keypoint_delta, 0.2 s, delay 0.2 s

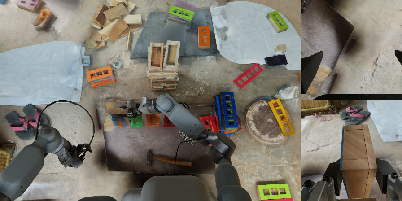R -192 1273 436, -87 49 1, 0 0 100, 40. L -340 1180 159, 23 97 -12, -78 10 -62, 100. Camera 1513, -1 93 37, 100 1 0

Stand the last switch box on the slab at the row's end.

R501511499502501538501502458 L500500500497500497504500503
